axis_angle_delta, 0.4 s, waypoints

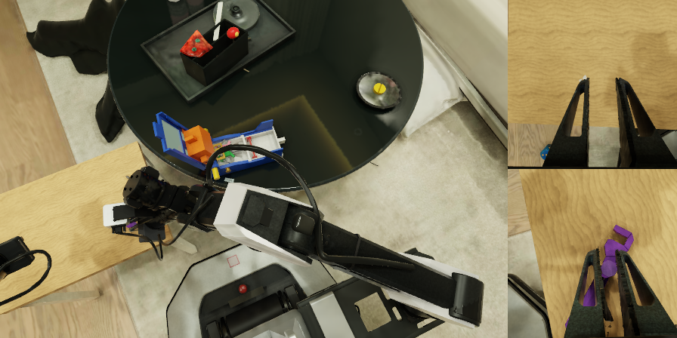R 375 174 33, 17 73 -66, 98 -21 2, 11. L 389 357 153, 58 4 -81, 6 -100 0, 21. Camera 157 -33 742, 31 -13 -94, -39 -92 0

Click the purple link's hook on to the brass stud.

right position: -1.3 -8.2 8.2; rotation: -0.34 -0.87 0.36 22.5; gripper: 0.0
left position: 0.0 -0.1 0.0; rotation: -0.15 0.06 -0.99 0.3; gripper: 2.2
